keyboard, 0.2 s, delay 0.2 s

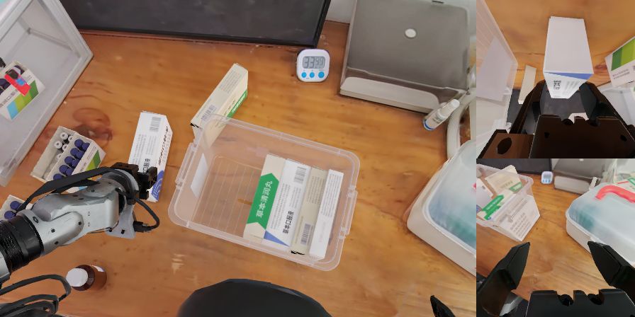R 306 533 -10, -19 59 78, 98 8 17, 82. L -175 634 203, 8 81 58, -99 0 14, 45. Camera 722, 0 94 33, 100 0 0

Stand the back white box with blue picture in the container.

L> z19
